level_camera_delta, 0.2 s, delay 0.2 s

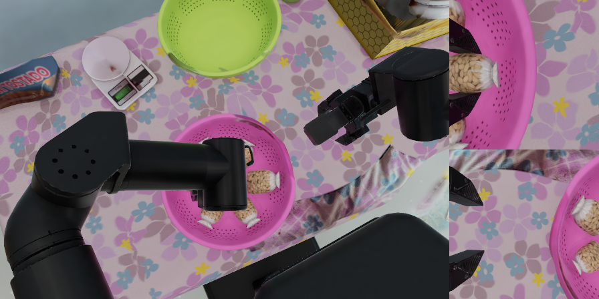R 268 798 204, 0 100 0, -54 0 84, 65. L -80 897 73, -21 98 0, -3 -1 100, 53. Camera 951, 0 98 18, 100 0 0

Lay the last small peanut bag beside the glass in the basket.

R500500500500500500501 L501522496499499500490
